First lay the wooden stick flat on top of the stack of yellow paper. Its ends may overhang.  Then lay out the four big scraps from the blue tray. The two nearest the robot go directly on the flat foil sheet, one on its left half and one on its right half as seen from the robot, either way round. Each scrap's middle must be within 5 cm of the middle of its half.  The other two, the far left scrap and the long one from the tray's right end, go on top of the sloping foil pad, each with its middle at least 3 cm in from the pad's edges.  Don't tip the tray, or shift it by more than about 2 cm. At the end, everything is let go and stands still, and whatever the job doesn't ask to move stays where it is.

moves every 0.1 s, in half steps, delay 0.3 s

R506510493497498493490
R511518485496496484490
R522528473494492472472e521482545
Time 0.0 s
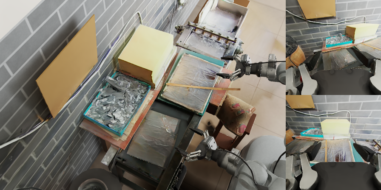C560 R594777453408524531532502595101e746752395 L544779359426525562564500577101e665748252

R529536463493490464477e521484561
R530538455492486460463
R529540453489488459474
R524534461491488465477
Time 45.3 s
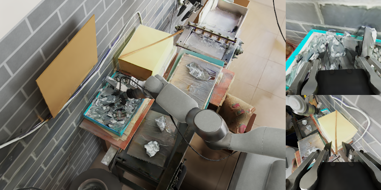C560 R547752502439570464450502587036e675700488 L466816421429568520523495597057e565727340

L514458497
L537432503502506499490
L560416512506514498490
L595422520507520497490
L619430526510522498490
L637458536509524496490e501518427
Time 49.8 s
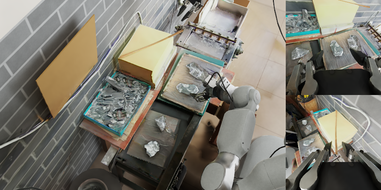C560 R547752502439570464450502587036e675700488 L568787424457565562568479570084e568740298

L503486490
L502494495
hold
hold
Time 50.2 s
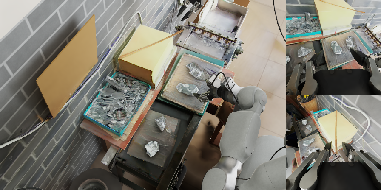C560 R547752502439570464450502587036e675700488 L570782420457565562568478570084e568739295

hold
hold
hold
hold
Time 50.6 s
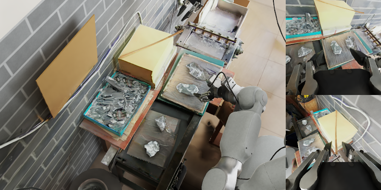C560 R547752502439570464450502587036e675700488 L570782420457565562568478570084e567739294

hold
hold
hold
hold
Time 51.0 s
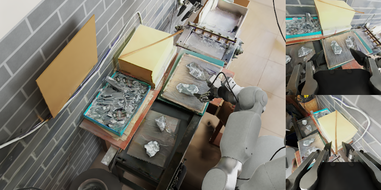C560 R547752502439570464450502587036e675700488 L570782420457565562568478570084e567739294

hold
hold
hold
hold
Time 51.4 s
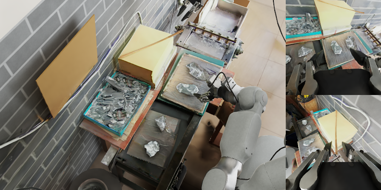C560 R547752502439570464450502587036e675700488 L570782420457565562568478570084e567739294

done
